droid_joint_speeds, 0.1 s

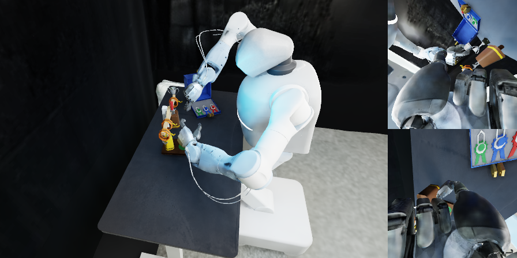R joints 138 -41 -66 114 -127 -1 -8, 451 -182 154, 47 -26 -85, -58 -81 -7, 35, tips -55 -71 199, -52 -114 199, -27 -76 98, -7 -80 92, 11 -87 83. L joints 62 -51 1 93 -61 -14 29, 404 23 171, -18 -95 -27, 98 -20 3, 72, tips -58 56 200, -58 140 200, -22 76 100, -3 78 94, 16 85 83. Camera 309 932 973, 7 -74 -67, -100 -10 0

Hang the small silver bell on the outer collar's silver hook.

[-0.23, 0.71, 0.74, 0.12, -0.11, -0.11, 0.25, 1.00, 0.000, 0.000, 0.000, 0.000, 0.000, 0.000, 0.000, 0.000, 0.000, 0.000, 0.000, 0.000, 0.000, 0.000, 0.000, 0.00, 0.00, 0.00, 0.00, 0.00, 0.00, 0.00, 0.24, 0.000, 0.000, 0.000, 0.000, 0.000, 0.000, 0.000, 0.000, 0.000, 0.000, 0.000, 0.000, 0.000, 0.000, 0.000]
